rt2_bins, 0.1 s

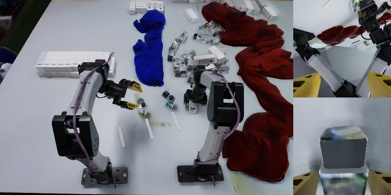R 351 -236 21, -3 1 -100, -17 -98 0, 58. L 264 58 243, -8 -86 -50, 89 -28 35, 56. Camera -109 31 867, 52 -1 -86, -2 -100 0

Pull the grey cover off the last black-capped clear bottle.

0 130 128 135 128 130 128 99 128 128 128 128 128 128 101
